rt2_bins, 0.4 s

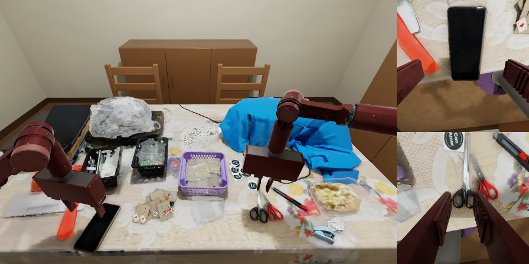R 500 -224 109, 0 0 -100, -23 -97 0, 23. L 419 343 107, 0 1 -100, -20 -98 0, 92. Base. Camera 96 0 650, 80 0 -60, -1 -100 0

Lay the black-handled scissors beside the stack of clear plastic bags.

0 133 122 106 128 130 126 192 128 128 128 128 128 128 0 128 128 128
